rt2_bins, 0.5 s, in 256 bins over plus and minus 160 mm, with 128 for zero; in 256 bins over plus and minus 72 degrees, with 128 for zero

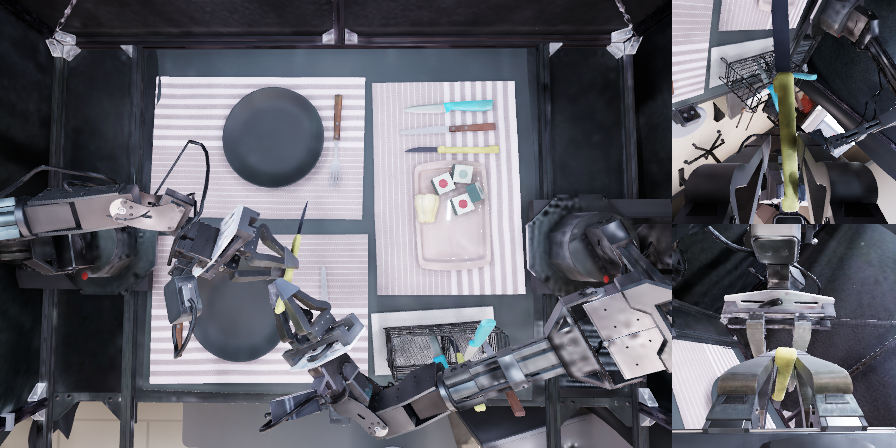R -62 80 314, 76 64 10, 38 -56 73, 10. L -34 72 285, -39 -81 -45, 40 -58 71, 22. Camera -9 -6 863, 6 2 -100, 1 -100 -1

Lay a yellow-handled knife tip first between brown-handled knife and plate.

0 129 128 128 128 128 128 255 129 127 128 128 128 128 255
